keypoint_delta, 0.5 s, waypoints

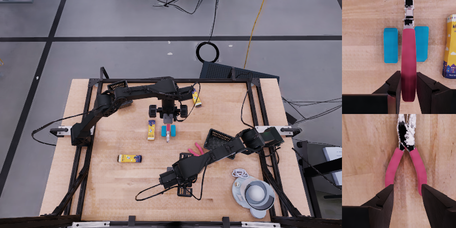R 55 973 126, 0 100 3, 8 -3 100, 27. L -21 938 393, -1 99 -17, -100 -1 0, 15. Camera 1034, -1 91 41, 100 1 0

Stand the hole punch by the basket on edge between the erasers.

R501517500508499491505500501 L500500500515500500485500500
